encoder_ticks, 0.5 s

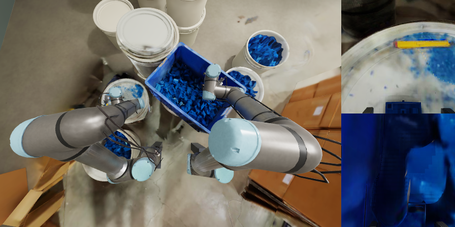R joints 83 -63 111 -150 -103 -62, 609 -228 524, 17 -25 -95, -78 56 -28, 63. L joints 103 -53 120 -162 -62 99, 455 598 428, -3 47 -88, 100 8 0, 75. Camera 248 74 1308, 13 1 -99, 2 -100 -1
2997,1336,3313,337,877,1346,63,3220,1447,3417,205,1343,3178,75

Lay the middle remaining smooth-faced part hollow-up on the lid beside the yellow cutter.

2997,1337,3314,336,878,1346,35,3220,1447,3417,205,1343,3178,75
